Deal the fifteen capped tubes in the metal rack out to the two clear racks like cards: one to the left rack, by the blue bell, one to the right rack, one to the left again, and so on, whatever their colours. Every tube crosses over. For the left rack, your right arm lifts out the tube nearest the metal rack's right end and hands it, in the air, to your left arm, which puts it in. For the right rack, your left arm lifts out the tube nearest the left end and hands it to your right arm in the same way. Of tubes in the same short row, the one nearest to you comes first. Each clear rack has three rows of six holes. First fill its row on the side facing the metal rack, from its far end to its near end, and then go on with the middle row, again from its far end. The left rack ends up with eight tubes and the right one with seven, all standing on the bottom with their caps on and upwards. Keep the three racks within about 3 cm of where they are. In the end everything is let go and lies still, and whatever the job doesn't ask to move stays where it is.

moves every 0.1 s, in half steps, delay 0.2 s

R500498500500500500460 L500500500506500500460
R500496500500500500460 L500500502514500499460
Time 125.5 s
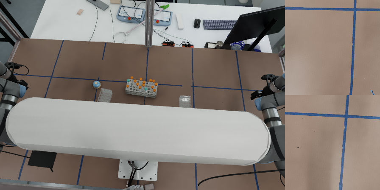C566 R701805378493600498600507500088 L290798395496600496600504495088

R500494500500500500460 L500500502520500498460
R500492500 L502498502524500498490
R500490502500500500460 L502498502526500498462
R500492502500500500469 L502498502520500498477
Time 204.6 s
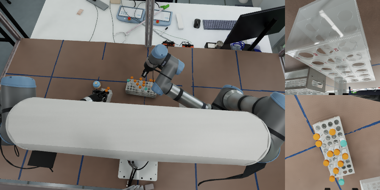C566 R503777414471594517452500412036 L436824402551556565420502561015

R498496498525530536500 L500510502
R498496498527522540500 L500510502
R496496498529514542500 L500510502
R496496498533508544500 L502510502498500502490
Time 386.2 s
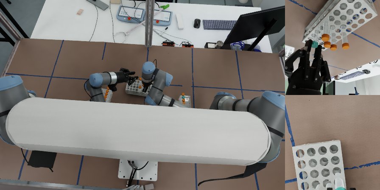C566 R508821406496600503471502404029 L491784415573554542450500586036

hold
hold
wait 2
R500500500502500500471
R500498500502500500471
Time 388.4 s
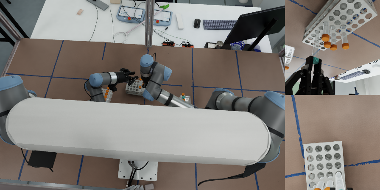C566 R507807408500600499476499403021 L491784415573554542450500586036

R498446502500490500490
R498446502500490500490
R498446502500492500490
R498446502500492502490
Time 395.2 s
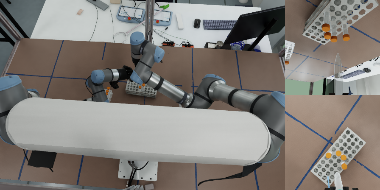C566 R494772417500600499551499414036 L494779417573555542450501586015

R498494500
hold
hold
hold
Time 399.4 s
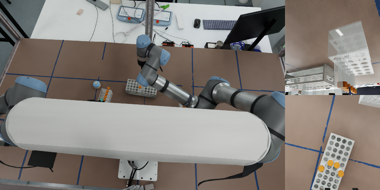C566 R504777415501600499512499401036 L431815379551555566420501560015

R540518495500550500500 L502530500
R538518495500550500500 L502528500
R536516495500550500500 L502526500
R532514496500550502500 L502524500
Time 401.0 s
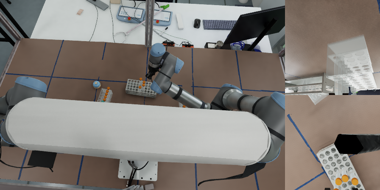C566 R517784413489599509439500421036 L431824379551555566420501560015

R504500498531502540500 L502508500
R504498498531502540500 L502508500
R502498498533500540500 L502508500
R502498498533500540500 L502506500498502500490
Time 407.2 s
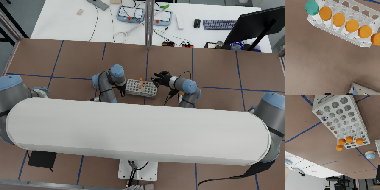C566 R519785413435555553437500423036 L473820400501600500484500599029

L642462551496526506500
L593470533496516504500
L554482518498510502500
L527490510
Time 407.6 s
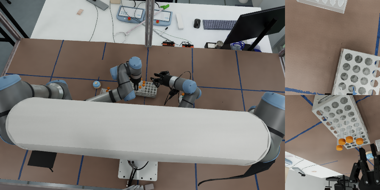C566 R519785413435555553437500423036 L494816409498600498498502600029

L512496505
L506498502
hold
hold
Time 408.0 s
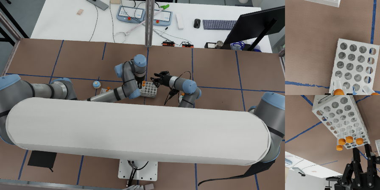C566 R519785413435555553437500423036 L497814410498600498500502600029

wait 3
L500506500500498500500
L500510500500496502500
L500514500
L502516500500494502500
L502516500
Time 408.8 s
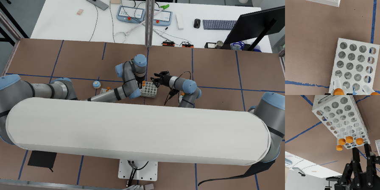C566 R519785413435555553437500423036 L497815410498600498499502600029

L504516498
L504514498
L502514498
L502512498
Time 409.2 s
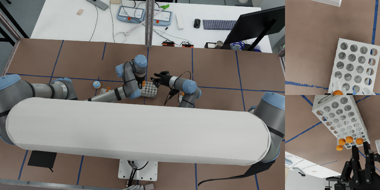C566 R519785413435555553437500423036 L497817410497600497497502600029

L502512498
L502512498
L500512498
L500512496
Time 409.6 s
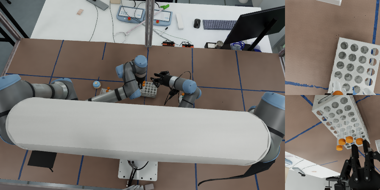C566 R519785413435555553437500423036 L497818410497600498497502600029

L500512496
L498512496
L498512496
L498512498
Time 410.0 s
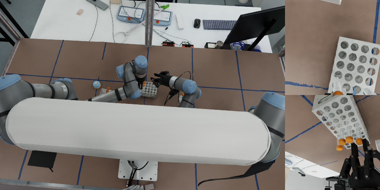C566 R519785413435555553437500423036 L498819410497600498497502600029

L498514498
L498514498
L498512498
L498508496
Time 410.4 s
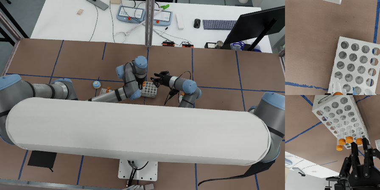C566 R519785413435555553437500423036 L498819410497600498497502600029

L498506496
L498506496
L500504498
hold
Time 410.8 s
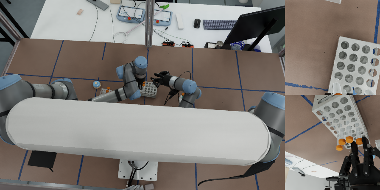C566 R519785413435555553437500423036 L497820410497600498497502600029

hold
hold
hold
L500500500500498500471
L500500500500498500471
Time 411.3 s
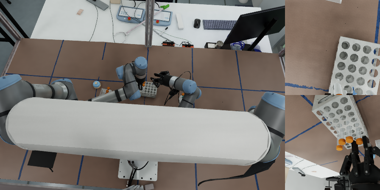C566 R519785413435555553437500423036 L497821410497600498497502600029

L500496500500498500471
L498494502
L498482502500500500480
L496470504500500500480
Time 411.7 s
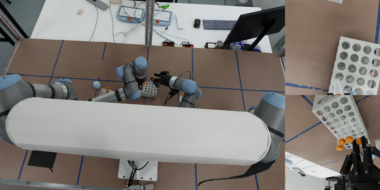C566 R519785413435555553437500423036 L497821410497600498496502600021

L498460504502500498480
L498452504
L500448502
L500448502502502496490
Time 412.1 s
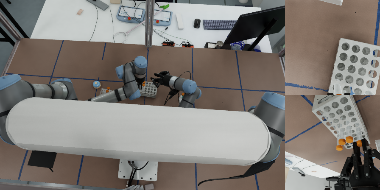C566 R519785413435555553437500423036 L497818410497600498496502600021

L500448500
L500446500504502496490
L500446500504502496490
L500446500504502496490
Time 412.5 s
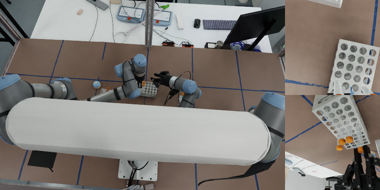C566 R519785413435555553437500423036 L497812410498600498496502600021

L498448502
L498448502
L498448502500502498490
L500448502
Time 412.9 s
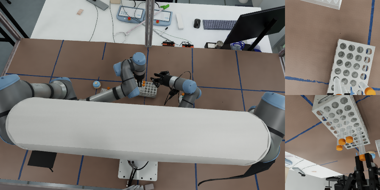C566 R519785413435555553437500423036 L496807410499600500497500600021

L502446502
L502446502500504498490
L502446502
L502446502
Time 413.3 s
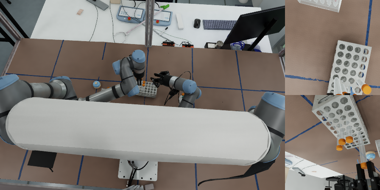C566 R519785413435555553437500423036 L496801410500600499498501600021

L502446502
L502446502
L502456500
L502468500
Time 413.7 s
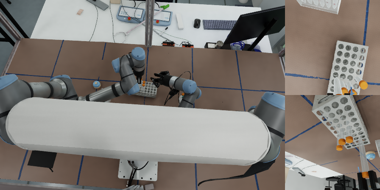C566 R519785413435555553437500423036 L496795410500600499499501600021

L502478500
L502486502
L502490502
L502492502
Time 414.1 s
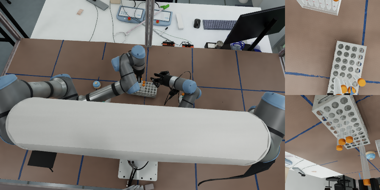C566 R519785413435555553437500423036 L496792410500600499499501600021

L500496500
hold
hold
hold
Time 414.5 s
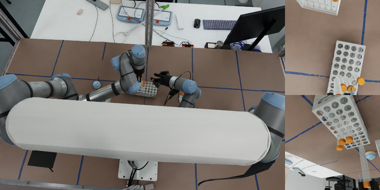C566 R519785413435555553437500423036 L497791410501600499499501600021

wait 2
L502500502500504502490
L512494505500512502490
L525484508500526502490
L543470513500540500490
L558456518500554500490
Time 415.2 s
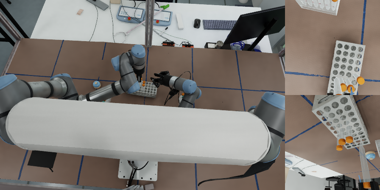C566 R519785413435555553437500423036 L497791410500600499502501600021

L568442521500566500490
L576434522500574500490
L578428520500576500490
L576428518500576500490
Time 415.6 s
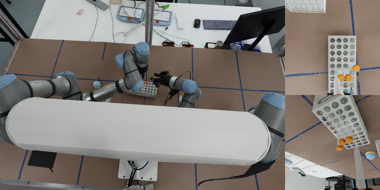C566 R519785413435555553437500423036 L504785412500600499525500597021

L569430517500570500490
L559438514500560500490
L545452511500544500490
L531468506500530500490
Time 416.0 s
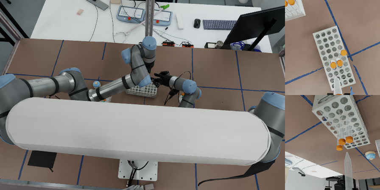C566 R519785413435555553437500423036 L513777414500600499554500584021

L518480503500516500490
L510490501500508500490
L504494502
L502496502
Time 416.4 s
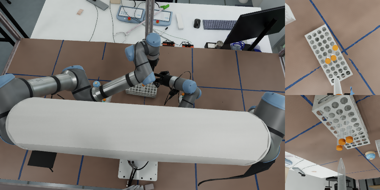C566 R519785413435555553437500423036 L516773415500600499563500577021

hold
hold
hold
hold
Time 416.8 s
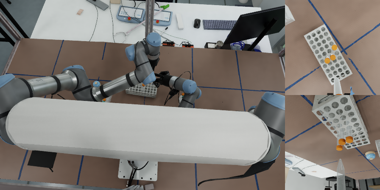C566 R519785413435555553437500423036 L517773415500600499564500577021

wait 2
R494490504
R489482509
R481472513
R477466518498500502500
R477466516
R483474511
R490484507
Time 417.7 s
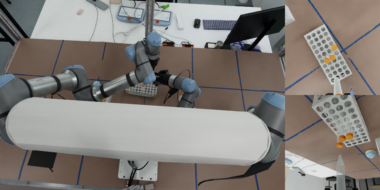C566 R516782415435555553437500423036 L517773415500600499564500577021

R494490504
R498494502
R498496502
hold
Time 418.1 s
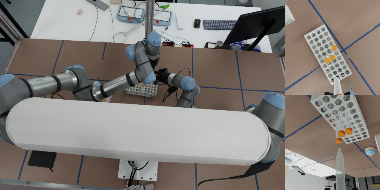C566 R515780415435554553437499423036 L517773415500600499564500577021

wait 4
R500500500500500500464
R500500500500500500464
R500500500500500500464
hold
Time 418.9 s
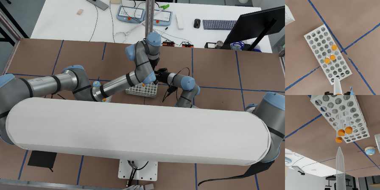C566 R515780416435555553437499423036 L517773415500600499564500577021

R500500500500500500473
R500500500500500500485
R500500500500500500485
R500500500500500500485
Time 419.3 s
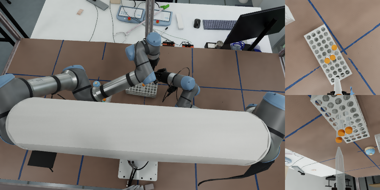C566 R515780416435555553437499423015 L517773415500600499564500577021

L500500500500500500515
L500500500500500500515
L498490502500500500515
L496478502500500500515
L496478502500500500511
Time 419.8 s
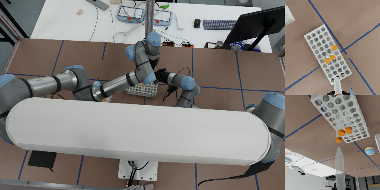C566 R515780416435555553437499423015 L517773415500600499564500577025

L496478504
L500484502
L500488502
L502492502
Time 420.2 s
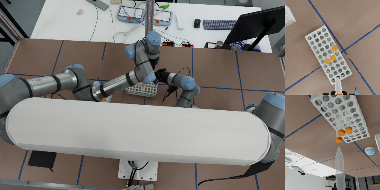C566 R515780416435555553437499423015 L516771415500600499564501577036

L502494502
L502494502
hold
hold
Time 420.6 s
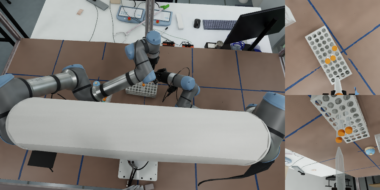C566 R515780416435555553437499423015 L516770416500600499564500577036

hold
hold
hold
hold
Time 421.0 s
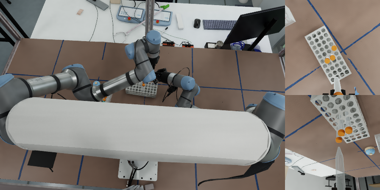C566 R515779416435555553437499423015 L516770416500600500564500577036

R506508494500502500490
R518530479498506500490
R541564455496514500490
R566598423494522500490
R598626392492530501490
R628640364492536499490
R657642344494542498490
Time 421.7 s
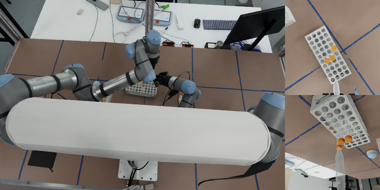C566 R521788410438555556432498427015 L516770416500600500564500577036

R627606374496532498490
R642592367498534498490
R656574362500534498490
R675558354502536498490
